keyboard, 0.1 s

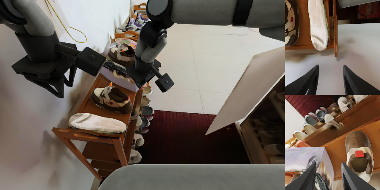R -5 346 395, -6 97 24, -71 13 -69, 37. L -189 225 241, -8 100 1, -19 0 -98, 36. Base. Camera 471, -1 72 69, 100 2 0

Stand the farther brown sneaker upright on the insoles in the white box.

R> s1 L> z2
